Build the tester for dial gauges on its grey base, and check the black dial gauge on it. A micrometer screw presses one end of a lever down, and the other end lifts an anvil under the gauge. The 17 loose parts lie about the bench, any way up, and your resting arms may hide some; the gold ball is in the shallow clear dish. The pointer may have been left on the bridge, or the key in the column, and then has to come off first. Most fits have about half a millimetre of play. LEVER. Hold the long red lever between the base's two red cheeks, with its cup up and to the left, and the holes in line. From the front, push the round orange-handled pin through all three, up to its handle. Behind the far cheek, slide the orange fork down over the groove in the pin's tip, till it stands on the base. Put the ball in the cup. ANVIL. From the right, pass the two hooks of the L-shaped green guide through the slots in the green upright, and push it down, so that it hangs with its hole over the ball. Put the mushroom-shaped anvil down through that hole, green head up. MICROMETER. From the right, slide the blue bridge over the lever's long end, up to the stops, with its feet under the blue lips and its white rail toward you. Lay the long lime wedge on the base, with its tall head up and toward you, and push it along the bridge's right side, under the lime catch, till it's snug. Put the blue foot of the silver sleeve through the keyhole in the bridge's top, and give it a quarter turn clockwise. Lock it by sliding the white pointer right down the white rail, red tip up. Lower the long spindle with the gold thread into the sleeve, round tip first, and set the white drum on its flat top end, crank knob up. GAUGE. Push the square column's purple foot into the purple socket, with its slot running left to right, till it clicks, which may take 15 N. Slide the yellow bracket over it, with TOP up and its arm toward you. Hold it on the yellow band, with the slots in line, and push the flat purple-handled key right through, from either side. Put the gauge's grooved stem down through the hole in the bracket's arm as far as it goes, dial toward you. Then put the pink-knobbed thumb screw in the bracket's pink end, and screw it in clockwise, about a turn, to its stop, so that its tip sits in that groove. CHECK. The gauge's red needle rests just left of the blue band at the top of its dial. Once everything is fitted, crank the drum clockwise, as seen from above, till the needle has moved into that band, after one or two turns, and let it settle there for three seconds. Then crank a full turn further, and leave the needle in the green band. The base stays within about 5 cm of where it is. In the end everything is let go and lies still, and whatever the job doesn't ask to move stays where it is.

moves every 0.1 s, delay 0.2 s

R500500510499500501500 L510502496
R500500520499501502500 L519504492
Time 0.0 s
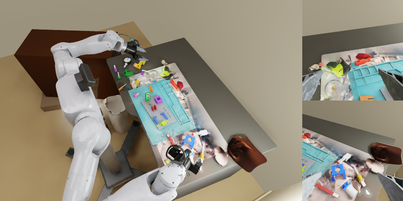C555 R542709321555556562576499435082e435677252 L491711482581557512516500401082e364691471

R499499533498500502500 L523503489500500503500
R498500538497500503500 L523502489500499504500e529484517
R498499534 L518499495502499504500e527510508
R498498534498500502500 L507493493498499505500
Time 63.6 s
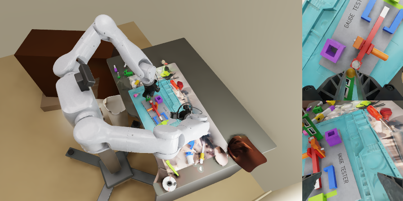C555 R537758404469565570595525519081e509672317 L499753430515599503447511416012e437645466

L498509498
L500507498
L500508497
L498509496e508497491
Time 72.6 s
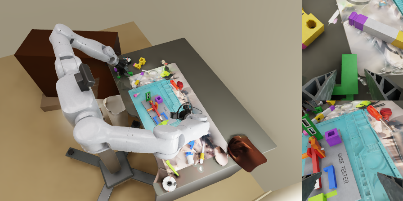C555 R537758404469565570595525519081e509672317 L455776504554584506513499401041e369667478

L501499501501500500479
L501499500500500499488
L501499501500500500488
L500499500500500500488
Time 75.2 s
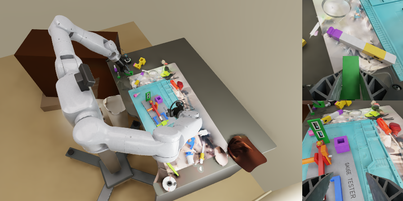C555 R528753408472563573595510529047e509666313 L459763494550587493504489401022e374654478

R482490508506494492500 L508487480494508503490
R483489508506495492500 L509487480493508503490
R480489508507493490500 L509485474491510504490
R482490507505494493500 L510486481494507502490
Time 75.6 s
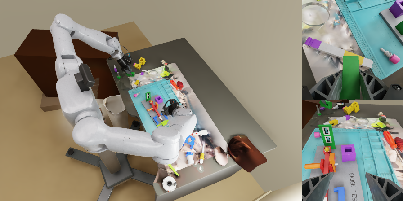C555 R522750412474560575593495536047e508663310 L462757484544587478492479402022e376652478

R483490507505495492500 L508488481494507503490
R480488509507493489500 L508485474491510504490
R481490508506494493500 L509487481493508503490
R483490508506494493500 L508489481494508504490
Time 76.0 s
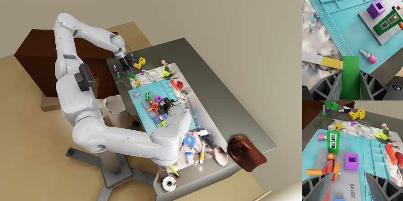C555 R515746415475557578588480543047e507661309 L465752474537585463482467407022e381651479

R480489509507493490500 L508486475491510505490
R482490507505495492500 L508488480494508503490
R482490507505495492500 L508489481494508503490
R480489509507493490500e499500497 L508485474491510504490
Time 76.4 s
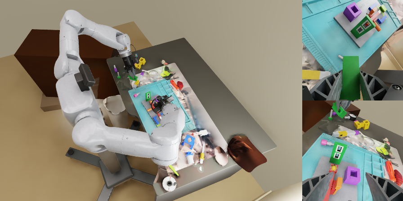C555 R507742419475554581580465548047e507659308 L468746464527582449473456414022e392647480

R482491508505494493500e500502498 L509487481494508503490
R482490508506495493500 L508488481494508503490e520500499
R480489510507493490500 L509485475491509504490e524502498
R481491508505494493500 L509487479493508503490
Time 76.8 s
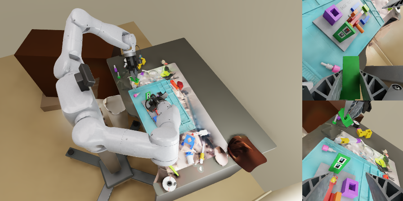C555 R500738422475551582571452551047e507659308 L471740455516577438465446423022e401645479

R481489510506494491500 L508489481495506502490
R476487511508492488500 L509487479495506502490
R473485512508491489500 L507491486497504501490
R477488511507493491500 L503497496
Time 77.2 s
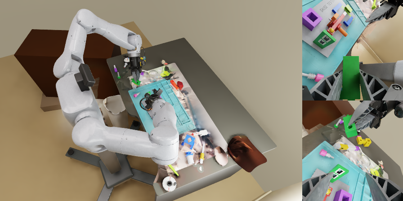C555 R493734426474547585558438552047e507658309 L474735446506571430460437433022e408645478

R482490509505495492500
R487494506503496495500
R490496507502497497500
R492498508
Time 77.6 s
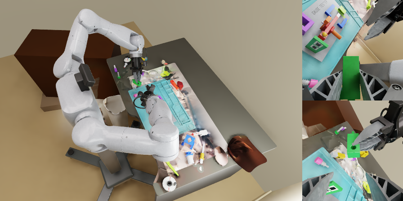C555 R485730430472543586545427551047e507657311 L475734443504570429458436435022e411644477

R492499508501499499500
R493500506
R494500505501499499500
R495500504
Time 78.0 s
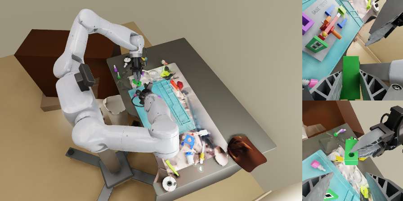C555 R482729433472542586542425551047e508657314 L475734443504570429459436435022e411644477

R495500504
R495500504501499499500
R495499504
R497500502
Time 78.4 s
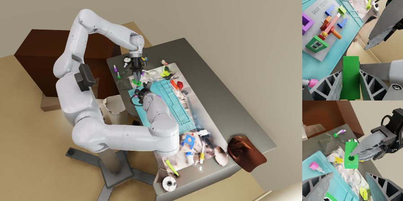C555 R481729434472542586541424551047e508657315 L475734444504570429459436435022e411644477

R498500501
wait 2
R497503508
R494506515501501501500
R495505512
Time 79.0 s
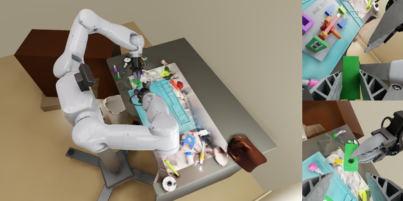C555 R480729435471542586540423550047e508657317 L475734444504570429459436435022e411644477

R495505509
R497504510
R496505510
R497504508
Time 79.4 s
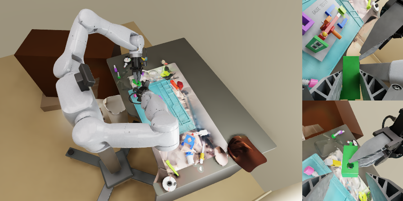C555 R478731440472541587541423549047e509659321 L475734444504570429459436435022e411644477

R498503506
R499502505
R499502505
R499502505
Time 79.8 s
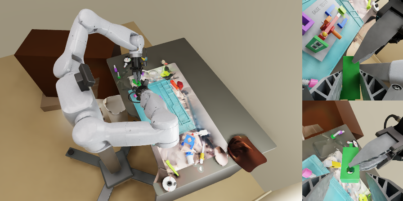C555 R477733443472541587541423549047e509661325 L475734444504570429459436435022e411644477

R499502505
R499502504
R500501502500500500463
R500500501500500500463
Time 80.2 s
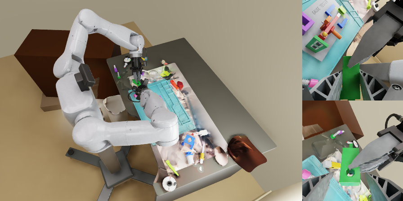C555 R476733444472541587541423549047e509661326 L475734444504570429459436435022e411644477

R501500501500501500477
R500500501500501500485
R500500500500500500485
R500500500500500500485
